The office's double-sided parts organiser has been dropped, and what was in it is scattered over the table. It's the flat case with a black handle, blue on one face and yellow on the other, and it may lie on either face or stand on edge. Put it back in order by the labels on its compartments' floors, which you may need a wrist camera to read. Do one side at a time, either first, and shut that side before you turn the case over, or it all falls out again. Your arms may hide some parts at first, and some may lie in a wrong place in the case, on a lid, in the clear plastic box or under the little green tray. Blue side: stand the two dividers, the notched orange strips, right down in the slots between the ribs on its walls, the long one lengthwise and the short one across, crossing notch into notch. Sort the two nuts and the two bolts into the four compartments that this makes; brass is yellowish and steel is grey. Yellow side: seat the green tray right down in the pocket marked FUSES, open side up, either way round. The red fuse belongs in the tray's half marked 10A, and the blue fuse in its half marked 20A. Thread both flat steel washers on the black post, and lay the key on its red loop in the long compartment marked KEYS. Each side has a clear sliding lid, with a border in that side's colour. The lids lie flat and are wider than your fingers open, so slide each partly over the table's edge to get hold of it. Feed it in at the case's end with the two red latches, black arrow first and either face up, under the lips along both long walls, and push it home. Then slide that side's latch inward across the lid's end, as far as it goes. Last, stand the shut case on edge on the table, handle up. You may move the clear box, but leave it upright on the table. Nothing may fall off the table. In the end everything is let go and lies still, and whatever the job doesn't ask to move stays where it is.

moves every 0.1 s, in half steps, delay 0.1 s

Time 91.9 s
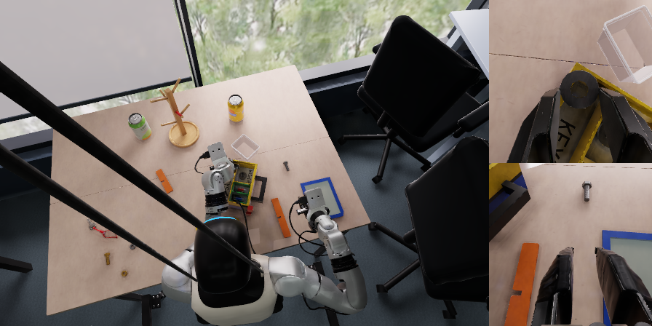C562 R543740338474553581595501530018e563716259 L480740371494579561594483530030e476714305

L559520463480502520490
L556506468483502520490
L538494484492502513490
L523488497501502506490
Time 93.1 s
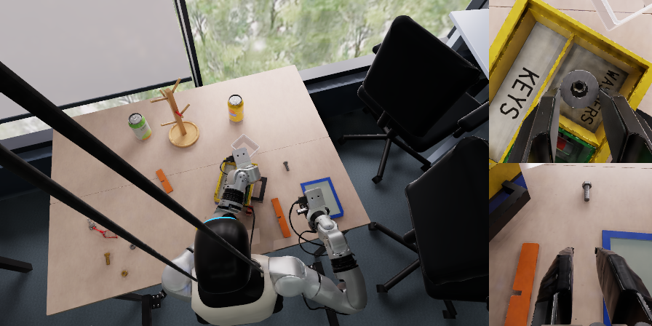C562 R543740338474553581595501530018e563716259 L492745363484587547595501530030e479706305

hold
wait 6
L500508500
L500516502
L500522502
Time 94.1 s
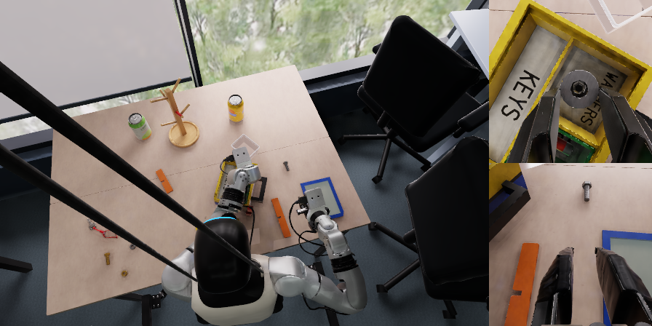C562 R543740338474553581595501530018e563716259 L492745364484587548595501530030e479706305

L498524500
L498524500
L496524500
L498518500
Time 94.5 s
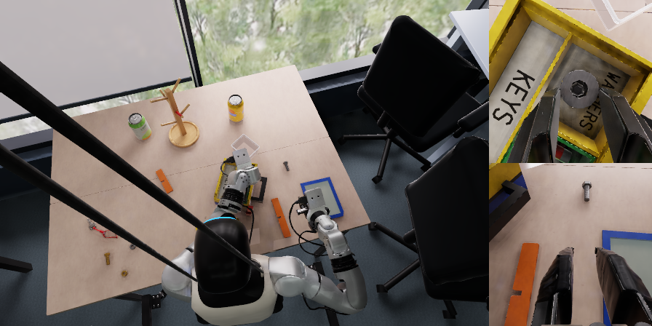C562 R543740338474553581595501530018e563716259 L493748364485587548595500530030e478707306

L500512498
L500506498
L498504500
L498504498
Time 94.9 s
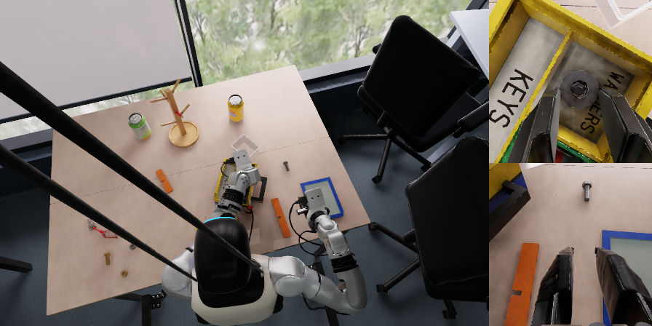C562 R543740338474553581595501530018e563716259 L493750364485587548595500530030e478708306

L498504500
hold
hold
hold
hold
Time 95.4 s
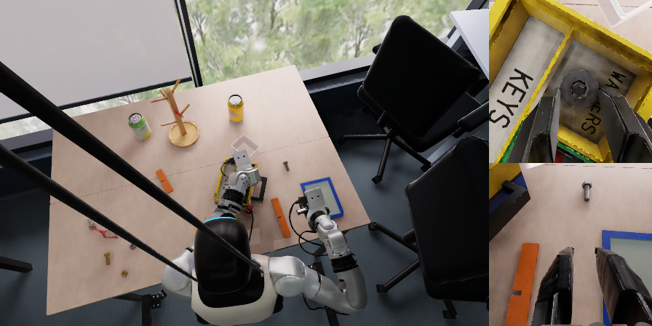C562 R543740338474553581595501530018e563716259 L493750364484587547595501530030e478708306

L500500500500498498514
L500500500500498498507
L500500500500498498505
hold
hold
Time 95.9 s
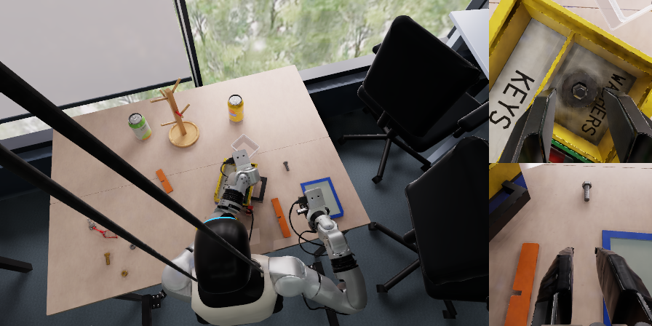C562 R543740338474553581595501530018e563716259 L492750364484586548595500531036e478708306

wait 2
L500472500
L500442500
L488430499498494496500
L476438497497488492500
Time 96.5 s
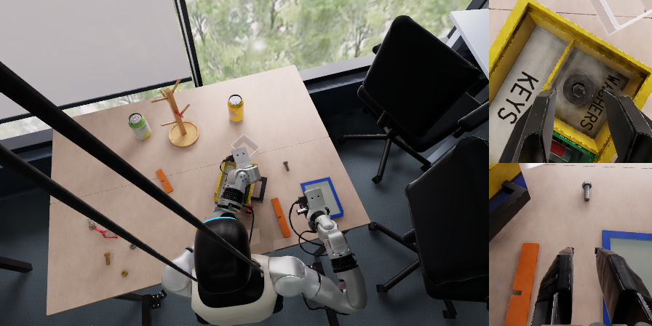C562 R543740338474553581595501530018e563716259 L492744364484586548595500532036e478706306

L424458495491462475500
L386466494488444462500
L352484490489434456500
L342500487491436459500
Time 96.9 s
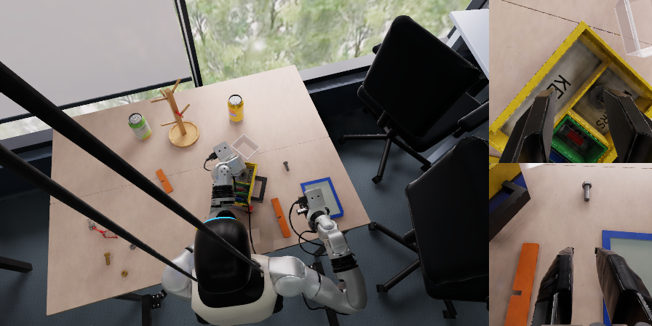C562 R543740338474553581595501530018e563716259 L478737364487591540584489554036e477705307

L347516482496444467500
L351522480499450474500e453496525
L356526475504456482500e449500520
L355532469503460488500
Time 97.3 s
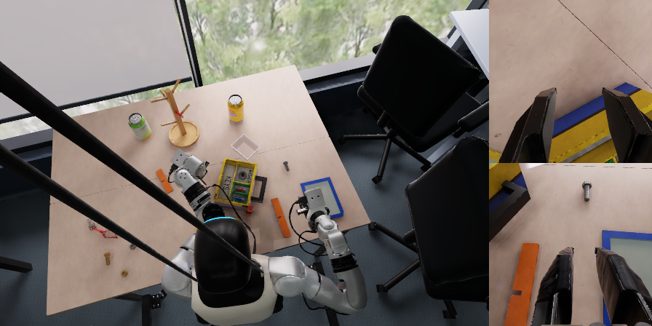C562 R543740338474553581595501530018e563716259 L451740360492594533555477580036e469707311

L357532463506466497500
L358530461508470503500
L362524457511476509500
L364520458512480516500
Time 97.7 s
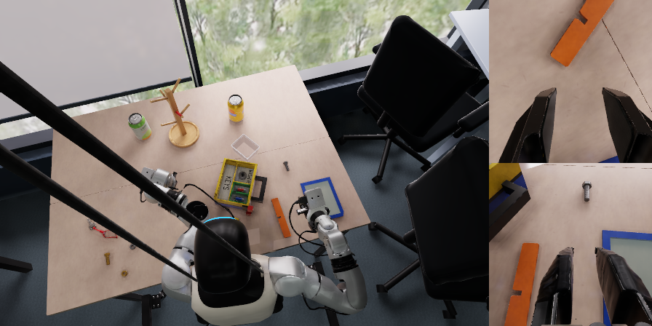C562 R543740338474553581595501530018e563716259 L424748352487594531533475591036e457711312

L367516450510486521500
L367512446509490525500
L370506438504496531500
L373502434502500532500
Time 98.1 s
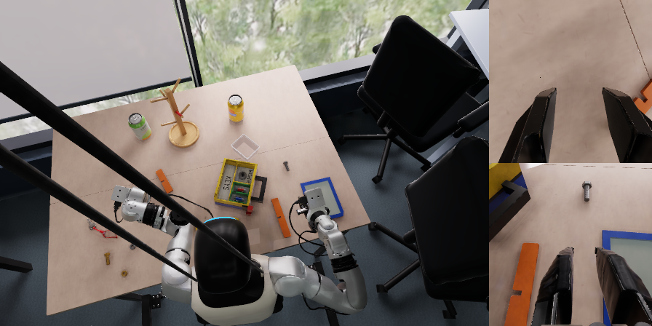C562 R543740338474553581595501530018e563716259 L400753340472591531525476594036e443720308

L378498429496506536500
L382496424492512537500
L391492417481522538500
L394488411475528539500
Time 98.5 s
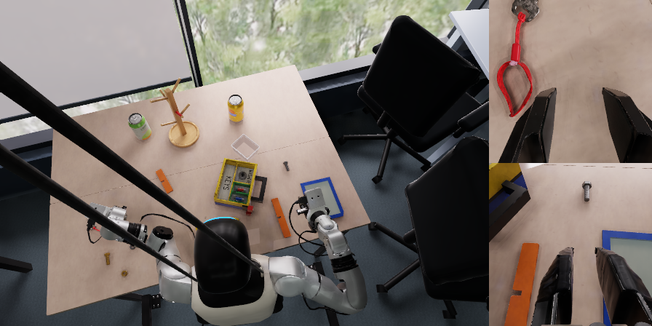C562 R543740338474553581595501530018e563716259 L377755324453584526530487595036e428727297

L436488448483522524500
L475492487495514509500
L499496510
L494494499
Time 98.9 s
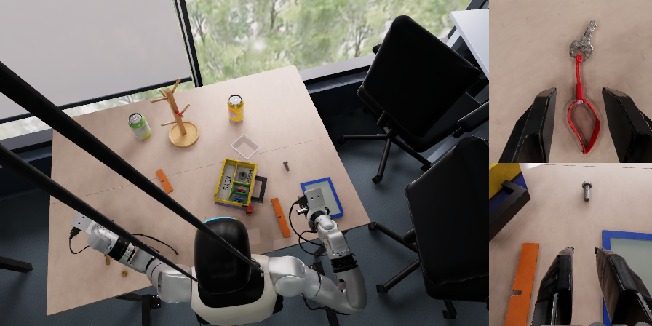C562 R543740338474553581595501530018e563716259 L367754316446581524542501591036e420729285

L492492497
L493494495
L495496495
L497498496
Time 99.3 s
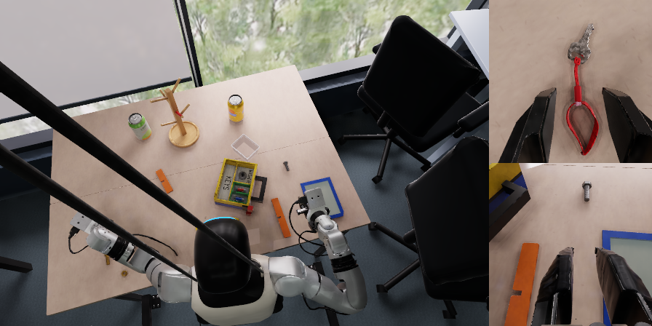C562 R543740338474553581595501530018e563716259 L367753316446580525542500591036e419728285

L497500496
L498500498
hold
hold
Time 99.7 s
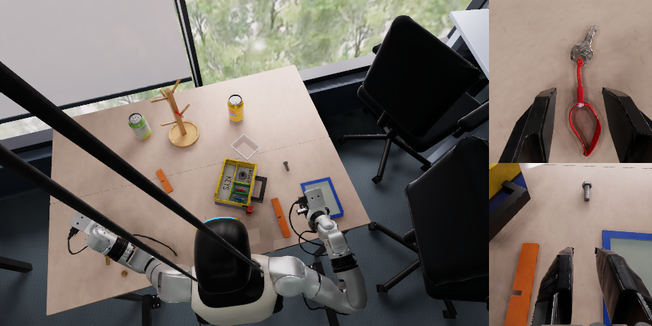C562 R543740338474553581595501530018e563716259 L366753316445580525542500591036e419728284

hold
L485520508
L472540517
L470548515
L480546512
L490536503
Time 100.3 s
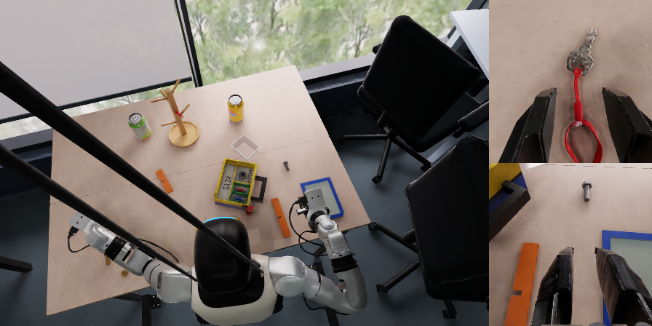C562 R543740338474553581595501530018e563716259 L363759318446580526542499591036e417727283

L494530499
L496518498
L500510500
L502506500
